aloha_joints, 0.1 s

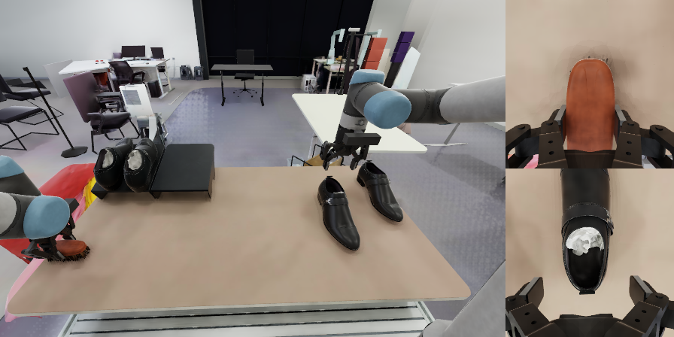R joints -184 -81 105 -114 -90 176, 530 -307 175, 0 0 -100, 0 100 0, 85. L joints -179 -90 143 -143 -90 91, 337 547 34, 0 0 -100, -100 0 0, 40. Camera -21 10 573, 81 -3 -59, -3 -100 1
[-3.122, -1.576, 2.489, -2.490, -1.569, 1.589, 0.48, -3.211, -1.411, 1.840, -1.995, -1.574, 3.073, 1.00]

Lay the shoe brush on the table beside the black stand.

[-3.118, -1.600, 2.473, -2.440, -1.571, 1.593, 0.01, -3.211, -1.411, 1.840, -1.995, -1.574, 3.073, 1.00]
